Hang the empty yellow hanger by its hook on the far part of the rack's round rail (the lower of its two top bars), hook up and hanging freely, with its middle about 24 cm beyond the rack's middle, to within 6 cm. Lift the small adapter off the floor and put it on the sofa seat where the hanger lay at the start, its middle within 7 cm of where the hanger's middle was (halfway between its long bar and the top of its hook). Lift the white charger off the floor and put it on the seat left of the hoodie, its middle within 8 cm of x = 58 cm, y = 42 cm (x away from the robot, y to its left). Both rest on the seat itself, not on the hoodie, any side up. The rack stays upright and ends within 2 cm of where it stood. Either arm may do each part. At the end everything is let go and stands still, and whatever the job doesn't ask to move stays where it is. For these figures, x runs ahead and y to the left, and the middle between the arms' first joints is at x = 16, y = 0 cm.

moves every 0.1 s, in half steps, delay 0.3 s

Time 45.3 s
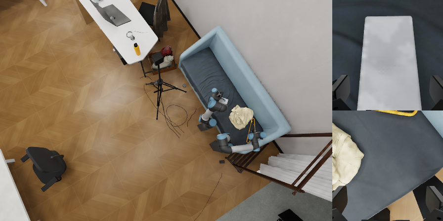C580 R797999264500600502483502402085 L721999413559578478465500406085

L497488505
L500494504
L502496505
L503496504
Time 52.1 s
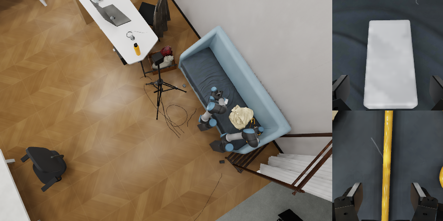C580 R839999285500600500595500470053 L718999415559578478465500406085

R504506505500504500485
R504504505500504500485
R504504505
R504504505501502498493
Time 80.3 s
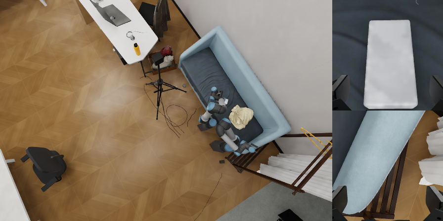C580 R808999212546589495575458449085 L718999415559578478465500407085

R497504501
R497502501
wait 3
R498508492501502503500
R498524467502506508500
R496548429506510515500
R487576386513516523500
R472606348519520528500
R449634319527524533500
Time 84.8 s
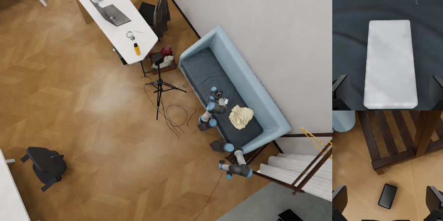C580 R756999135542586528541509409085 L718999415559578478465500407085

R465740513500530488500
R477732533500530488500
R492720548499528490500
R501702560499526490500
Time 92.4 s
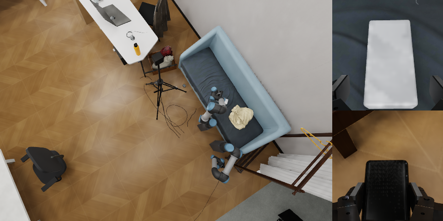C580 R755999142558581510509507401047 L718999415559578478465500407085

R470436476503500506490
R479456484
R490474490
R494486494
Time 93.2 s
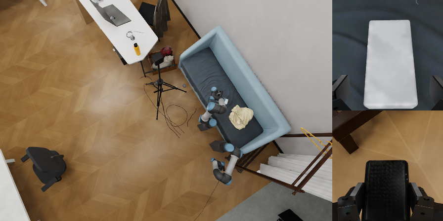C580 R746999135554583513508510401047 L718999415559578478465500407085

R498498495
R498498495
R498500495
R498500495
R498500495
R497500496
R497500496
R499500497
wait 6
R490480490504500502490
R481460480504500505490
R468416475509498509490
R459380475512498511490
R459348484513498514490
R459328491514498517490
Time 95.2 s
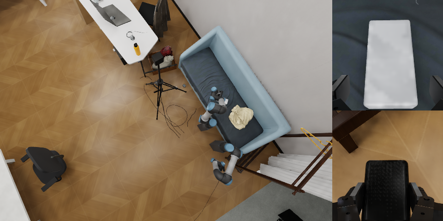C580 R745999134553584514508511401047 L718999415559578478465500407085

R470316504515498518490
R481358510513498514490
R488356518514498517490
R496352528514498517490
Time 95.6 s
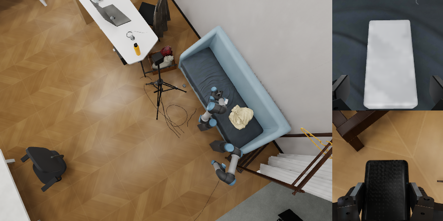C580 R740999131548586518508516402047 L718999415559578478465500407085

R502338538516498520490
R513328551516496525490
R513366546513496518490
R520366554513496521490
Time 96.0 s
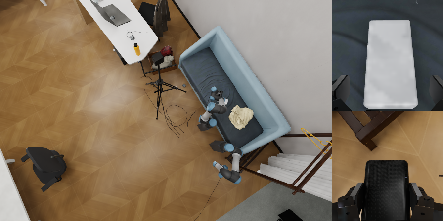C580 R738999132542588523507522403047 L718999415559578478465500407085

R531368565513496523490
R537358578515496527490
R547352592514496533490
R540386577511498526490
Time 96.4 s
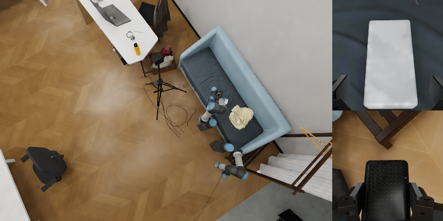C580 R739999137533590529506528404047 L718999415559578478465500407085

R545388584510498528490
R549392593508498532490
R558386607508496536490
R564382620505496541490
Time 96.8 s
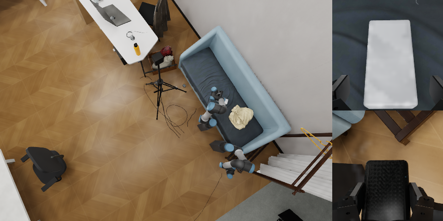C580 R744999146522591534504534406047 L718999415559578478465500407085

R551410599502496533490
R552412604500496537490
R552414609495496538490
R558408619492496544490
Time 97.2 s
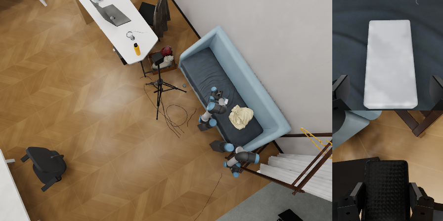C580 R750999157509593536500537407047 L718999415559578478465500407085

R560406624485496544490
R559408626480496544490
R553412623473496540490
R551416619469494535490
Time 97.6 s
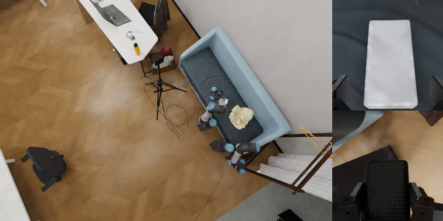C580 R757999169493593535496535406047 L718999415559578478465500407085

R547418615465494531490
R545418609462494527490
R542418605460496519490
R542418603459496516490
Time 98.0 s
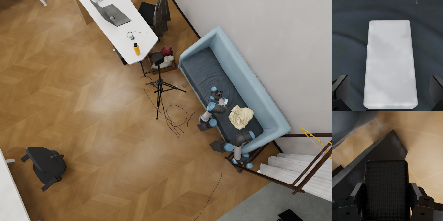C580 R764999184476594525492524403047 L718999415559578478465500407085

R539418604458496509490
R537416603457496504490
R533416605458496497490
R531414606458496493490
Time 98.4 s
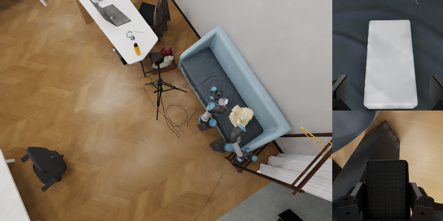C580 R770999197467594509493507401047 L718999415559578478465500407085

R526414610461496488490
R524412614461494483490
R518412617466494479490
R514410620468494475490
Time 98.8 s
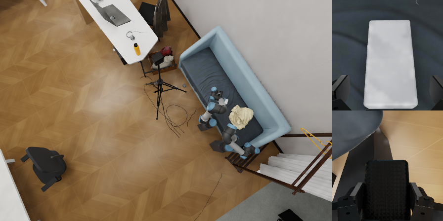C580 R774999209467594492494489401047 L718999415559578478465500407085

R507410625472494471490
R500408628476496469490
R491408632481496464490
R485408635484496464490
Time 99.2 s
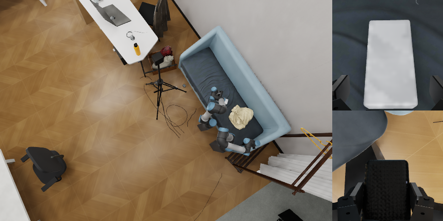C580 R777999223475594477495475403047 L718999415559578478465500407085

R479418621489496466490
R477428604493496471490
R483450573497496480490
R487470545498498487490
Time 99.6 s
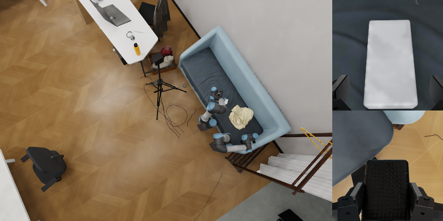C580 R777999239489594468492467406047 L718999415559578478465500407085

R493484526498498495490
R496492511
R499496506
R499498502
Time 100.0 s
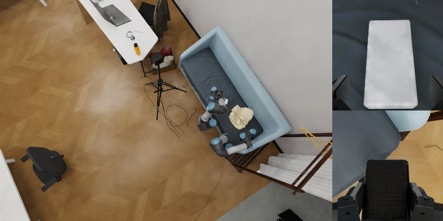C580 R775999249499594466490466406047 L718999415559578478465500407085

R500500500
hold
hold
R509502500498502499490
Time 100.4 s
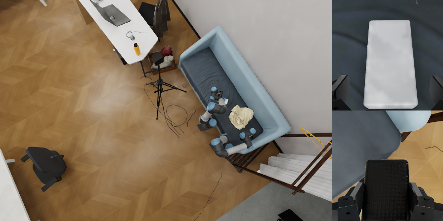C580 R774999250500594466490466406047 L718999415559578478465500407085

R533504507497506496490
R567510516496512491490
R608518527495520484490
R652530540495526477490
R689548551493534467490
R721568562493540462490
R743594569493546455490
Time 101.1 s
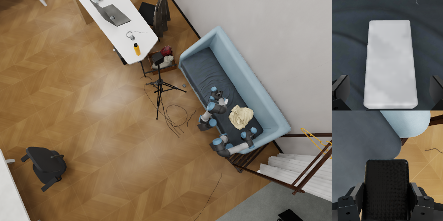C580 R781999252501593464485465408047 L718999415559578478465500407085

R690580557494536465490
R697604560496538461490
R699628566498542458490
R709660572499546452490
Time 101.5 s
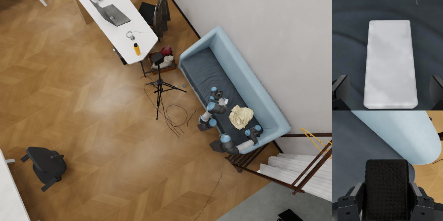C580 R806999258509592461465466412047 L718999415559578478465500407085

R665634557501538462490
R659654555503538458490
R648672554503540458490
R642694553504542455490
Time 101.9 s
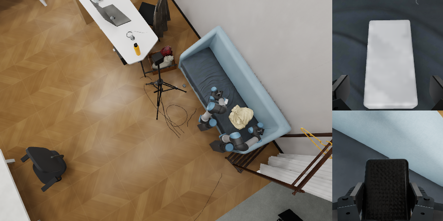C580 R830999266518589458446473420047 L718999415559578478465500407085

R630706551505542453490
R608704544506540455490
R584688535506534460490
R559660526505528466490
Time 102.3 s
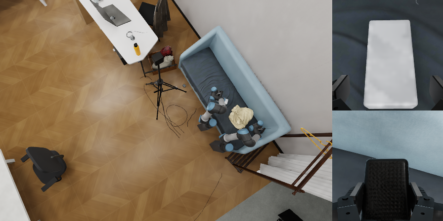C580 R849999273526585455429485431047 L718999415559578478465500407085

R539620517505522475490
R522580510501514485490
R511548504502508492490
R505526503
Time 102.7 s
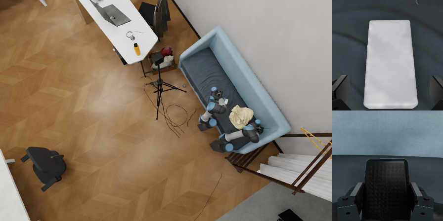C580 R860999277534581452418500442047 L718999415559578478465500407085

R502516501
R500510500
R500508500
R500506500
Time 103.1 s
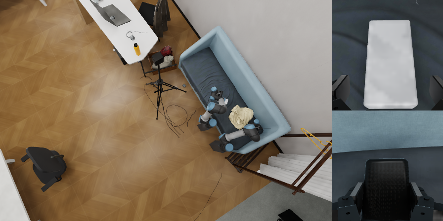C580 R862999278536580452416505446047 L718999415559578478465500407085

R500506500
R500504500
hold
hold
hold
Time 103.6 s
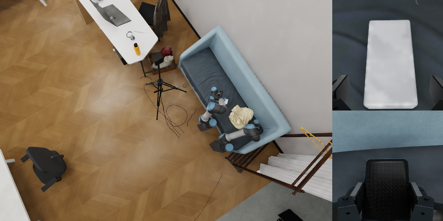C580 R862999278536580452416505446047 L718999415559578478465500407085

R500502500
R500504500
R500506500
R500506500
R500506500
R500508500
R500508500
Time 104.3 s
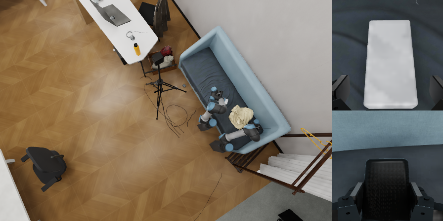C580 R862999278536580452416505446047 L718999415559578478465500407085

R500506500
R500506500
R500506500
R500508500
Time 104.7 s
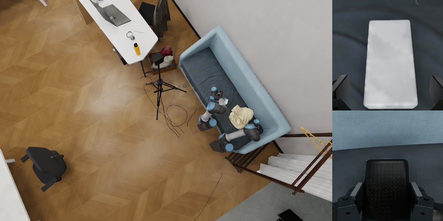C580 R862999278536580452416505446047 L718999415559578478465500407085

R500506500
R500506500
R500506500
R500506500
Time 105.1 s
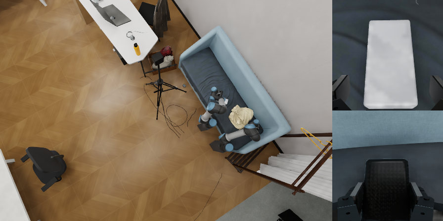C580 R862999278536580452416505446047 L718999415559578478465500407085

R500506500
R500506500
R500508500
R500508500
